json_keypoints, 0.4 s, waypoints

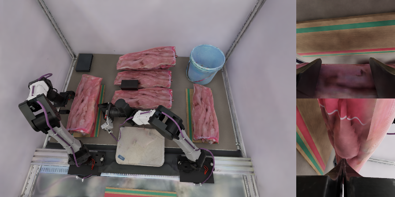R 282 261 99, 5 98 -21, -3 21 98, 0. L 288 421 70, -1 -28 -96, 100 -4 0, 91. Camera -110 -48 968, 47 2 -88, 4 -100 0
{"right": {"points": [275.6, 143.6, 123.4, 282.5, 258.7, 88.9, 281.9, 262.9, 108.5]}, "left": {"points": [288.5, 454.5, 184.8, 342.8, 418.8, 69.8, 232.4, 423.3, 69.3]}}

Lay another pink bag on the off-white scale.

{"right": {"points": [251.5, 101.4, 195.6, 258.3, 218.6, 168.8, 254.6, 221.6, 188.3]}, "left": {"points": [277.0, 384.2, 253.5, 334.4, 335.8, 144.6, 224.2, 346.4, 138.3]}}
